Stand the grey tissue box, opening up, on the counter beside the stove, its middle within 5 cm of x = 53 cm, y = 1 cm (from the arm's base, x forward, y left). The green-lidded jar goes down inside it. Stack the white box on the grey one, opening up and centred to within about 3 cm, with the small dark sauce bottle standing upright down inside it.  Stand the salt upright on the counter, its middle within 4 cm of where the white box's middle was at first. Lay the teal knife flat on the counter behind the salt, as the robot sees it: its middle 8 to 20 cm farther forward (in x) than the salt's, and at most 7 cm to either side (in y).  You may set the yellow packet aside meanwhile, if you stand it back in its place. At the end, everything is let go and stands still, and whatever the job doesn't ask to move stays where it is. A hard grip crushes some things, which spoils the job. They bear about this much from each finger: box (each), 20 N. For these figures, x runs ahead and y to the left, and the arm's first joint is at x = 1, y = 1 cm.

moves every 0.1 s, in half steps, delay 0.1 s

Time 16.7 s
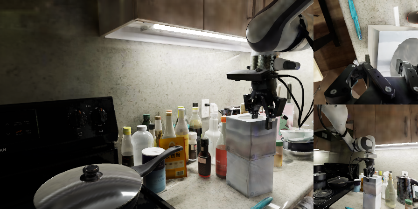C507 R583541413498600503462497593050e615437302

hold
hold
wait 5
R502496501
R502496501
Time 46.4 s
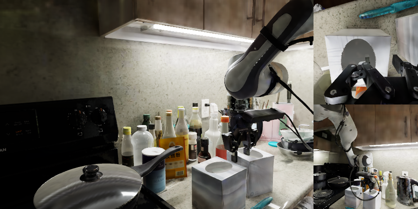C507 R570571419502600500408502462051e607443326

R500512506
R500512506
R500512506
R499510504
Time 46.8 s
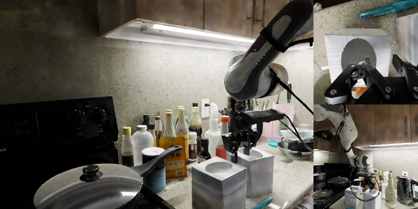C507 R570572420503600501408503461051e607443326

R499504502
hold
hold
R498496501
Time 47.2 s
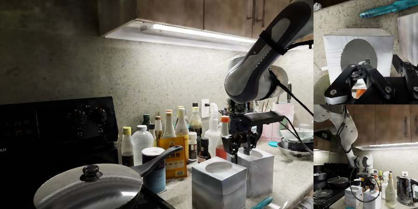C507 R570574420503600501407503462051e607444327

R498496501
R499496502
hold
hold
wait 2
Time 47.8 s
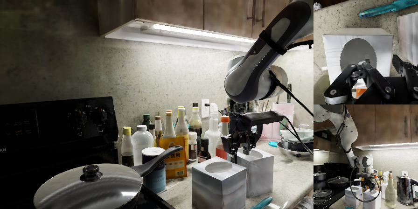C507 R570573420503600501407503462051e607444327

hold
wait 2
R501500498498500499475
R501500498498500499475
R501500498498500499477
